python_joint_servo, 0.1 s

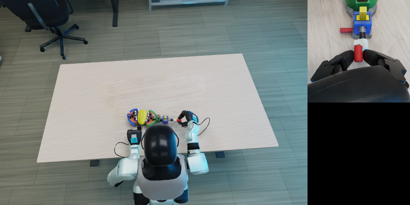R joints -18 -7 -6 -6 -54 27 26, 305 -134 73, 11 64 -76, 99 -17 0, 13, tips -10 72 124, -9 92 122, -47 42 56. L joints -6 31 -44 -9 54 44 45, 261 120 51, 62 -16 -77, 74 -19 64, 0, tips 8 77 122, 8 84 125, 46 40 54. Camera -112 27 1105, 47 -1 -88, -5 -100 -2
right.servo_j([-0.323, -0.119, -0.101, -0.102, -0.940, 0.480, 0.460])
right.gripper.move(0.013)
right.move_thumb(-0.010, 0.072, 0.124)
right.move_index(-0.009, 0.092, 0.122)
right.move_middle(-0.047, 0.042, 0.056)
left.servo_j([-0.109, 0.541, -0.769, -0.152, 0.945, 0.766, 0.781])
left.gripper.move(0.000)
left.move_thumb(0.008, 0.077, 0.122)
left.move_index(0.008, 0.084, 0.125)
left.move_middle(0.046, 0.040, 0.054)

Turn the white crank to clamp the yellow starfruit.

right.servo_j([-0.360, -0.129, -0.104, -0.067, -0.938, 0.486, 0.464])
right.gripper.move(0.000)
right.move_index(-0.009, 0.093, 0.122)
